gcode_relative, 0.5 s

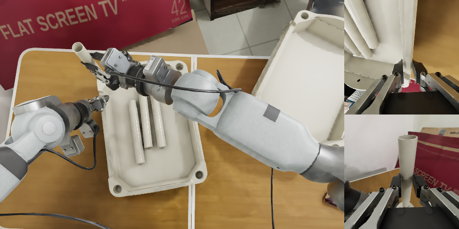R 535 333 230, 38 86 -34, 91 -40 -1, 24. L 484 330 57, 49 -19 -85, -19 93 -32, 17. Camera 284 118 841, 20 0 -98, 4 -100 0

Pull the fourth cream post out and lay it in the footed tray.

T1 G91 G1 X0.1 Y0.0 Z10.9 A-0.1 B0.1 C-0.1 S0.0
T2 G91 G1 X2.8 Y-0.4 Z4.2 A0.2 B0.1 C0.1 S0.0
